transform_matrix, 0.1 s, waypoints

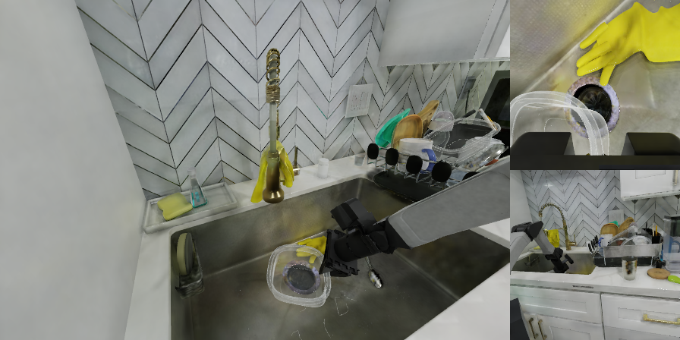R 352 406 98, 36 41 -84, 8 -91 -41, 12. Camera -33 471 600, 86 27 -44, 28 -96 -5
matrix: 0.928 0.079 0.365 0.352 -0.082 -0.911 0.405 0.406 0.364 -0.406 -0.838 0.098; gripper: 0.012

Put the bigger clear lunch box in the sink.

matrix: 0.923 0.092 0.374 0.341 -0.076 -0.908 0.412 0.421 0.378 -0.409 -0.831 0.043; gripper: 0.000
